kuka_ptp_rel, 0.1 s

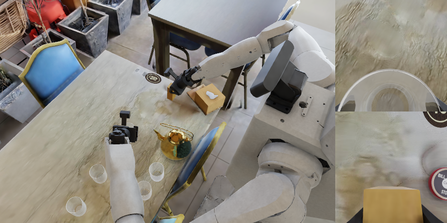R joints -56 -63 85 107 -107 -22 -48, 580 -271 126, 55 0 -84, 2 -100 1, 41. L joints 48 47 -67 -95 42 38 26, 617 78 160, 28 -60 -75, -90 -43 1, 65. Camera 131 499 1236, 30 -47 -83, -85 -53 -1

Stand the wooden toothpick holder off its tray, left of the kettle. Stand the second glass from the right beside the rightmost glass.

R: PTP_REL {A1 -0.64, A2 1.29, A3 0.33, A4 -0.95, A5 1.31, A6 -1.65, A7 1.74}
R: GRIP(11.8)
L: PTP_REL {A1 -0.34, A2 1.74, A3 0.13, A4 -0.75, A5 0.10, A6 -0.93, A7 0.69}
L: GRIP(40.4)
